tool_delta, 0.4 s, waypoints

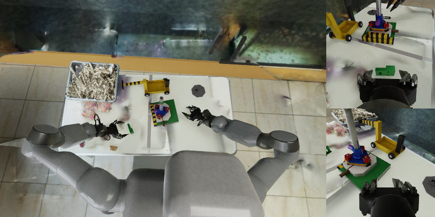R 167 1300 420, -57 67 48, 63 -3 78, 47. L -229 1324 296, 65 72 26, 37 0 -93, 84. Camera 1388, 1 95 31, 100 -1 0

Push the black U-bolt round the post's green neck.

R438518485465501535501 L494498508500500500501
